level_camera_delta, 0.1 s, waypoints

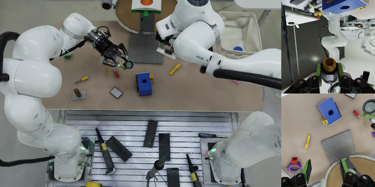R 105 855 617, -18 97 16, -91 -23 35, 60. L -80 954 590, 75 24 -62, 64 -1 77, 33. Camera 1165, -1 91 42, 100 1 0

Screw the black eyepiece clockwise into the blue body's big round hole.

R460490490504489503501 L520480510491497491467
